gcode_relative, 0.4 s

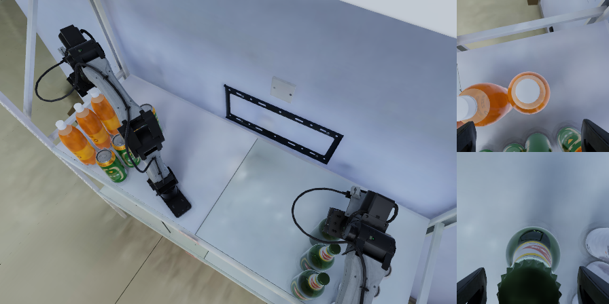R 307 -167 236, 38 26 -89, 54 -84 -1, 66. L -12 655 316, -8 54 -84, 99 14 0, 74. Camera -83 -144 1029, 31 38 -87, 78 -63 0

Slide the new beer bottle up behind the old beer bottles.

T1 G91 G1 X-26.2 Y-14.1 Z50.8 A0.4 B0.9 C0.6 S67.6
T2 G91 G1 X0.0 Y0.0 Z0.0 A0.0 B0.0 C0.0 S74.2
